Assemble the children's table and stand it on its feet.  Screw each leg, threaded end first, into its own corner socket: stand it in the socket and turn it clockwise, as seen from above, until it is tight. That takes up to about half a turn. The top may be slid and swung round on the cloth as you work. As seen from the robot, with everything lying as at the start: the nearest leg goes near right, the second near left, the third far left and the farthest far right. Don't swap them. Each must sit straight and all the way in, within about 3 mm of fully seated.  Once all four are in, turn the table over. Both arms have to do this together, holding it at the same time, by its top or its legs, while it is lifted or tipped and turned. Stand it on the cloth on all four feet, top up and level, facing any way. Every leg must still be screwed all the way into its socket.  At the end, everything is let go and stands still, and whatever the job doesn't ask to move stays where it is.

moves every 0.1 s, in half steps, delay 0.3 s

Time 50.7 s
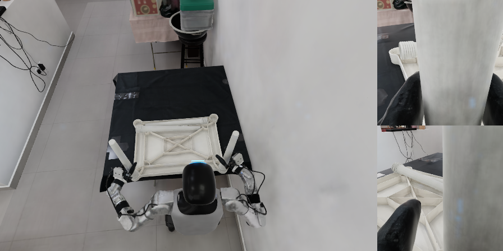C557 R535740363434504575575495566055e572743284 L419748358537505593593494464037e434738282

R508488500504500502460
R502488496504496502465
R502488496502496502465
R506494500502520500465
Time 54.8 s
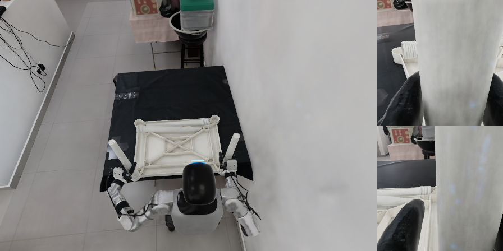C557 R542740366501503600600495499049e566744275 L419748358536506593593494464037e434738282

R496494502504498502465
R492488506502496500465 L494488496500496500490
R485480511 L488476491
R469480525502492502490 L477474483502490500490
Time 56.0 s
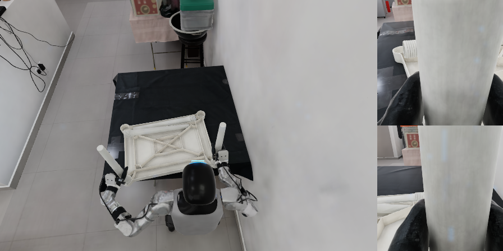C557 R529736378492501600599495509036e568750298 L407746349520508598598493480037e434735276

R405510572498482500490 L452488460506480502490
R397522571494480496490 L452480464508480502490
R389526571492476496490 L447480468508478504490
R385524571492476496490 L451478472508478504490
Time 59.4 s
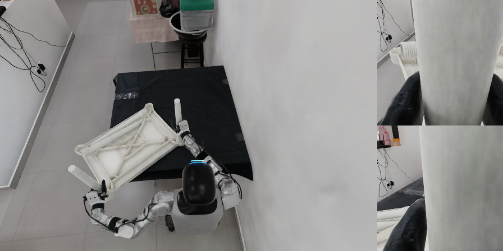C557 R472734417457494590590496543050e528736339 L380748330476506597597494525037e435735275

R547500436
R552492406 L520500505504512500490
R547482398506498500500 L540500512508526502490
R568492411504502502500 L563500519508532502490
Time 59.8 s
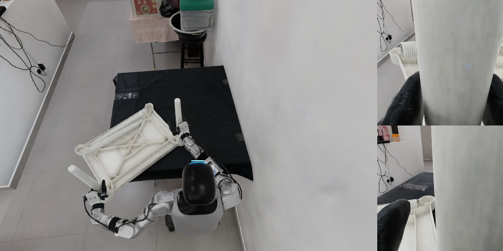C557 R476737414458498591591496541074e531739337 L380748330476506597597494525037e435735275

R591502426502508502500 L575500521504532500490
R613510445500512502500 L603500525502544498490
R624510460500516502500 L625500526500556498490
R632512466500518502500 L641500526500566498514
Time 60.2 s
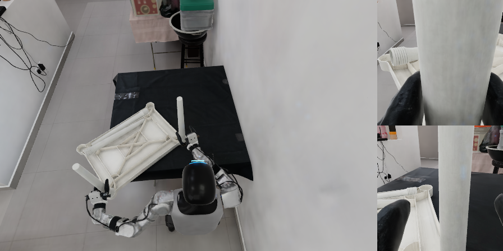C557 R488740398460498592592495540074e546750326 L386748332487502599599495513037e435736276

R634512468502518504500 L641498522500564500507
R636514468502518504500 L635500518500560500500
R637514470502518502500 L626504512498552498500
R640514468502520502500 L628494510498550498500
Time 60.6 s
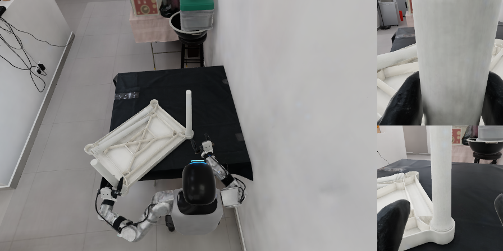C557 R510746391469502595595494531074e560752312 L407747337520501598598495480042e438736272

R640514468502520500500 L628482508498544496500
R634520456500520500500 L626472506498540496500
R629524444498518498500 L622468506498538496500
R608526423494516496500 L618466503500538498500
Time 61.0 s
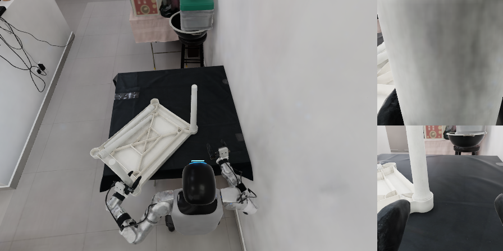C557 R533751385479504598598495521074e570748297 L430746339553501585584496447045e439736270

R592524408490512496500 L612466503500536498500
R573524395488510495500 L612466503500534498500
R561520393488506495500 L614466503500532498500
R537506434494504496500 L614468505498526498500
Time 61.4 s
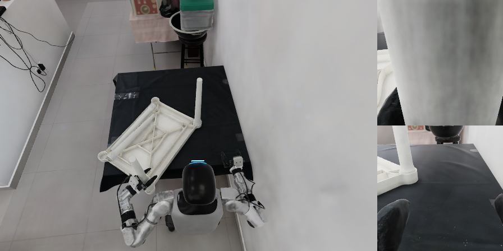C557 R553759373488510599599495512074e573741282 L452740340575501567567495426044e439733268

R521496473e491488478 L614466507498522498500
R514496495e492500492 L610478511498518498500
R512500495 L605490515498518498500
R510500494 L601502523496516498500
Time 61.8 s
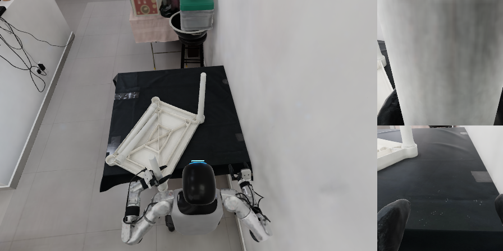C557 R561763358491517598599495510074e572733270 L473734340588501548548495413044e436732271

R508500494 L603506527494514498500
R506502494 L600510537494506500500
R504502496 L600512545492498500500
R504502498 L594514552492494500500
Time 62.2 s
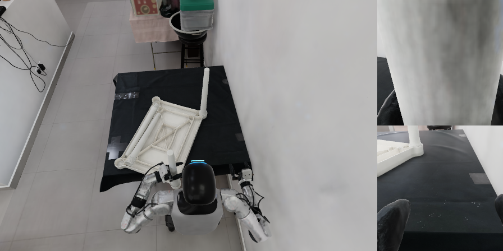C557 R562763357492517598599495509074e571734269 L492731342594500534534497406044e434737282

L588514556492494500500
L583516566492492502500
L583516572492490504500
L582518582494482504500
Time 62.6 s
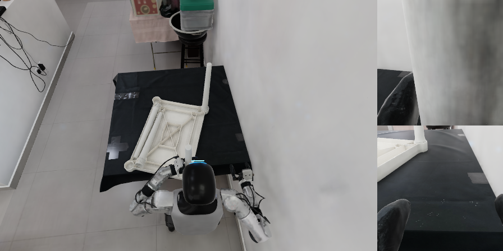C557 R562762357492517598599494509074e571733269 L510730349596499529529497404044e439745300

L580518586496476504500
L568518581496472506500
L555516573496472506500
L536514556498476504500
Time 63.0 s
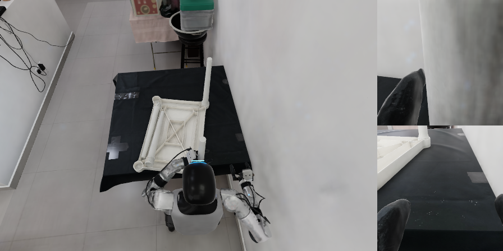C557 R563763357492517598599494509074e571733269 L525730359595499531531495405044e450749315

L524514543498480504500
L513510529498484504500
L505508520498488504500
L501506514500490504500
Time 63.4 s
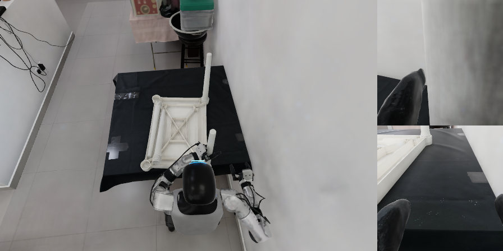C557 R563763357492517598599494509074e571733269 L535731368592499540540494408045e460749322

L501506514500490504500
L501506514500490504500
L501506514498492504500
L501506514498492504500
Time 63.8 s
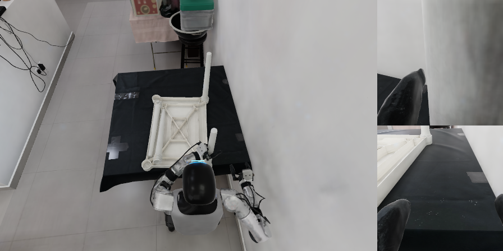C557 R563763357492517598599494509074e571733269 L535732370591500542542494409045e461749322

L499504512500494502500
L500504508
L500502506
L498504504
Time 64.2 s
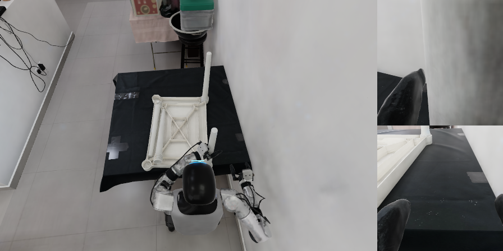C557 R563763357492517598599494509074e571733269 L536732371590501544543494410045e462749322

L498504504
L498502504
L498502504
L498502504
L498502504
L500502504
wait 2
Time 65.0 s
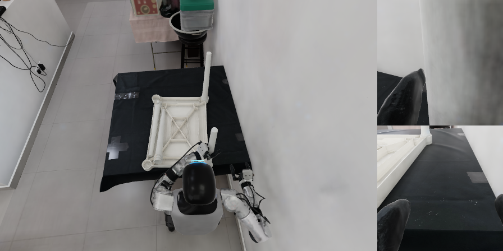C557 R563763357492517598599494509074e571733269 L536732371590500544544495411045e462749322

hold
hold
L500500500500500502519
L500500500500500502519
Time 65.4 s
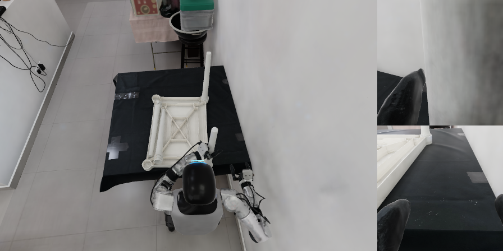C557 R563763357492517598599494509074e571733269 L536732371589500545545494411045e462749322

L463494474500502498510
L424488451502504496500
L397482437500504494500
L395476441500504494500
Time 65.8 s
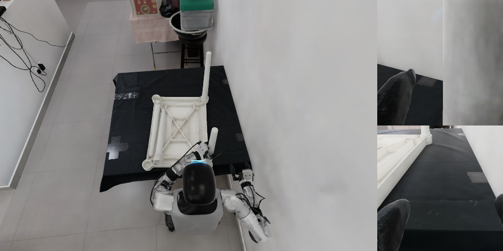C557 R563763357492517598599494509074e571733269 L534735372588504547548495412062e460749321

L393490479492492500500
L391504511484484505500
L394518545475474511500
L393530561469468515500
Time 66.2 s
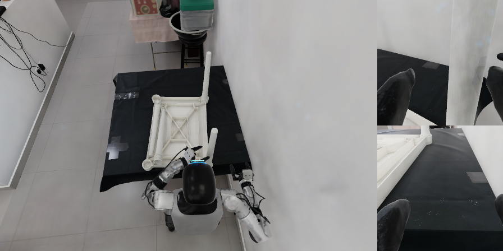C557 R563763357492517598599494509074e571733269 L515737365586507550550493414063e447749311

L391540571463464516500
L388544575463464516500
L388546575463464516500
L388548575463464516500
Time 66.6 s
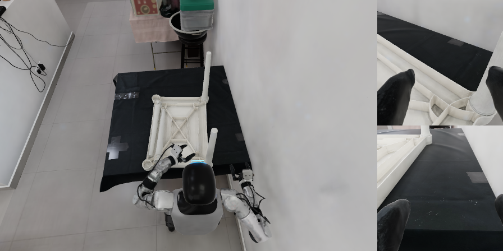C557 R563763357492517598599494509074e571733269 L496742373576524561565486425063e439744308

L391548571461462518500
L391550569461460518500
L401552560459460520500
L407556554457458524500
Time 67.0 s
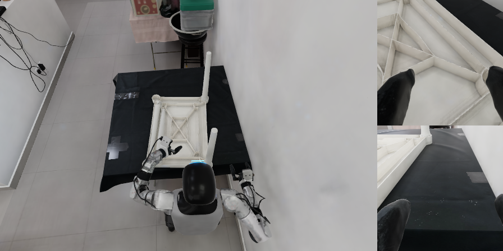C557 R563763357492517598599494509074e571733269 L476751387556547569582482446063e437739315

L422554541457456526500
L439554529455456524500
L447550520455456524500
L449546518455456526500
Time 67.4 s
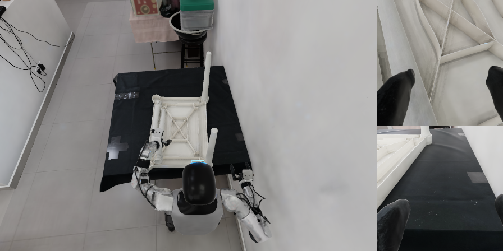C557 R563763357492517598599494509074e571733269 L460759399531569566595484472063e440732326

L464532506471470519500
L472520497485486511500
L486502501
L500494506
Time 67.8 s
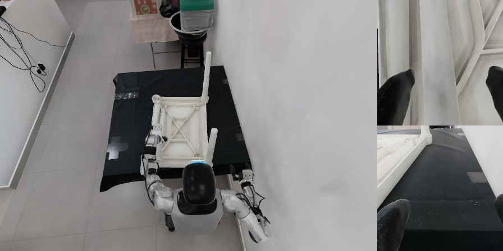C557 R563763357492517598599494509074e571733269 L453767403505587550600494500063e449725338

L502488510
L503484512506502500500
L504486510
L502492506
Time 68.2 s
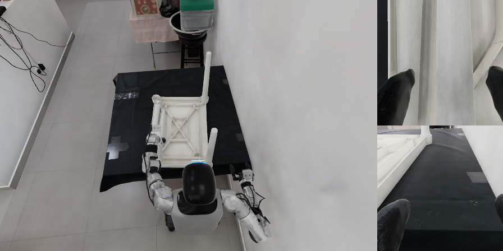C557 R563763357492517598599494509074e571733269 L449770402500590545600498504063e451724339

L502496502
hold
hold
hold
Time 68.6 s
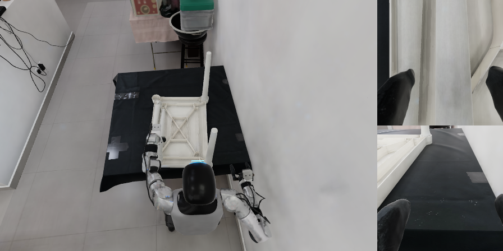C557 R563763357492517598599494509074e571733269 L450769403500589546600498504063e451723340

hold
L500520498500500498493
L502540498500500498493
L502550500
L504552498
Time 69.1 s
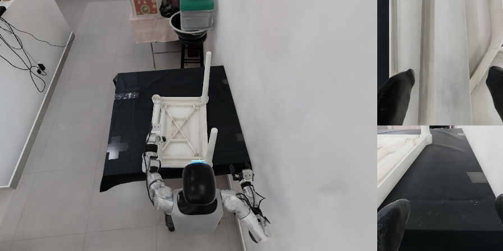C557 R563763357492517598599494509074e571733269 L450768403500588547600498503062e451724340

L500544496
L498540494
L498526494498500502460
L498516496498500502460
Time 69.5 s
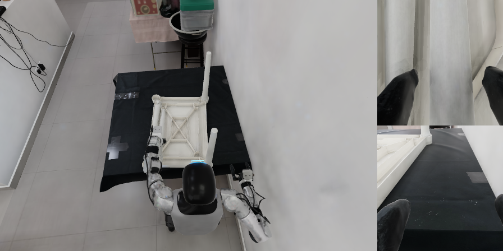C557 R563763357492517598599494509074e571733269 L451775403502588548600496503057e452726339

L498510496498500502460
L496510496498500504463
L498508496498500504463
L498510496498500504463
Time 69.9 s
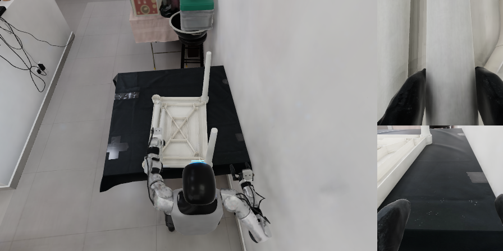C557 R563763357492517598599494509074e571733269 L451778403502588548600496503038e453727339

L498510496
L498508496
L498508496
L498508496
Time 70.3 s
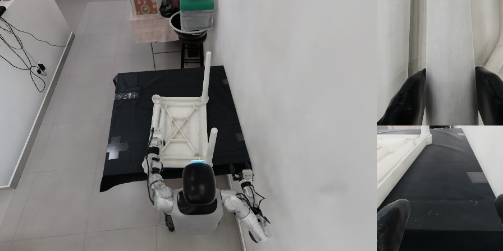C557 R563763357492517598599494509074e571734269 L451778403502588548600496503038e453727339

L498508496
L498508496
L496508496
L498508496
L498508496
L496508496
L498508496
R446500500502488500500 L494464500502498500490
R394500499504476502500 L492422504506498498490
R354500499504468502500 L486398503530498491490
R346500497504466502500 L476392505553498488490
R348498503504470502500 L476392501571500487490
R353496509504474502500 L492390500575504485490
R388486535508490502500 L486390491579504486490
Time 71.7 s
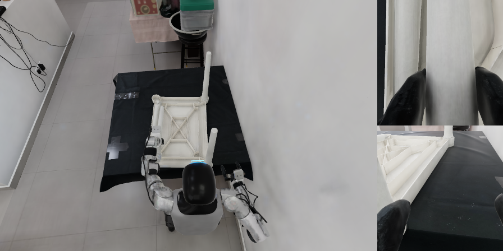C557 R546763357480515597597494522074e569737270 L448770402501585553600496505038e448729335

R419478556510506502500 L477390485579502486490
R445474572512516505500 L473394475581502486490
R453474574512520505500 L471396467581502488490
R472466547506524502486 L464402456581500490490
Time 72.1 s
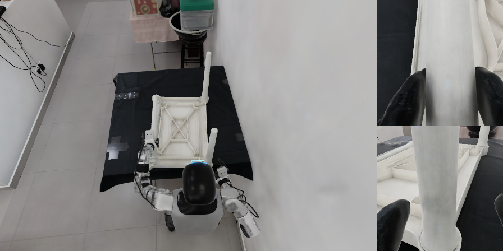C557 R524761361470510595595494531074e564746276 L444758398506559581599488502038e440739319

R487454517500526498486 L462408448581500490490
R496438500500528498491 L457420438578498492490
R496424500502528500500 L453430430578498494490
R496426498502528500500 L455454428570496495490
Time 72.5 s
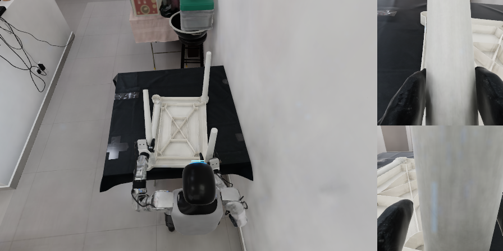C557 R519755374485504599599495516065e555755286 L439747391510520597598479494038e439746302

R496428496502528500500 L459472426564496497490
R494452496502516498500 L469500429558496499490
R492476496 L475520429554496496490
R490492496500498500460 L480516451534496498490
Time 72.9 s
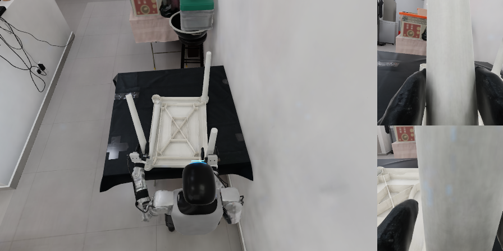C557 R521743375504504600600494496060e548758290 L433738380509476597596476485038e447751293

R488490497502498502460 L485506471514496501490
R488488497504498502460 L493498486
R488488497504498502465 L494498490
R490490500504496502465 L494498492
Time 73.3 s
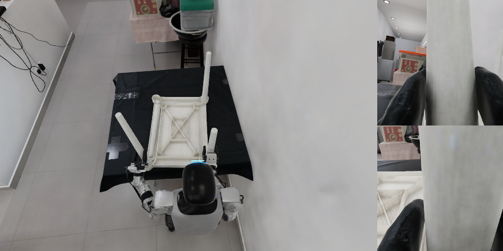C557 R522741375510505599599492490041e544759293 L430740371507452587596478480038e454754295

R492490500504496502465 L494498492
R494490500 L494498494
R494490500 L496498496
R496492500
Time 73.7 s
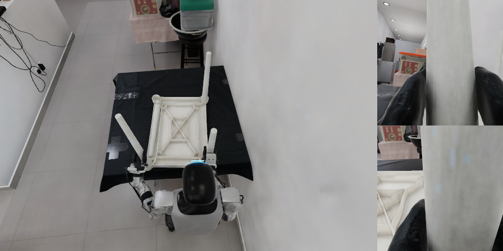C557 R522741375511505599599492489036e544759293 L430740370507451587596479480038e454754295

R498492500
R498492500
R498492500
R500494500
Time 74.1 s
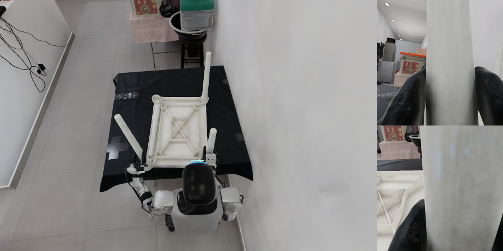C557 R521740375510505599599492490036e544759293 L430740369507451587596479480038e453754295

R500494500
R500496500
R502496500
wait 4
L494506504
L488512507502500498490
L484520509
L486524509
L485522511
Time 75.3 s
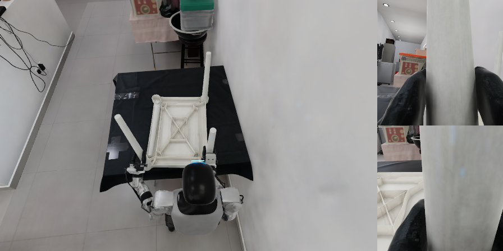C557 R521740375509504599599493491036e544759293 L429740370508450586596480480038e453754295

L483518513
L485516511500500502490
L488514507502498504490
L496514498506496508490
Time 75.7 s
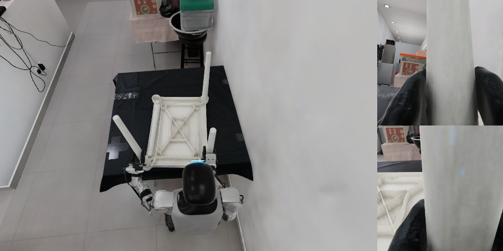C557 R521740375509504600599493491036e544759294 L427743371508449586596479479038e452754300

L505512488508496510490
L509512482509494512490
L511512480511494513490
L511520482508496510490
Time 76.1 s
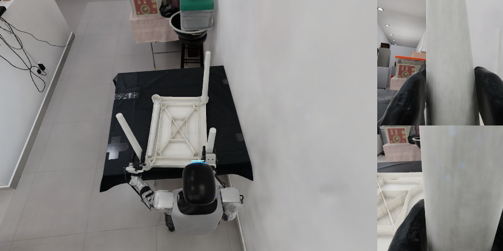C557 R520739375508504600599493492036e544759294 L428745372512447584596484476038e452753305

L511526486506496508490
L509536488
L508542492
L508528492488518495490
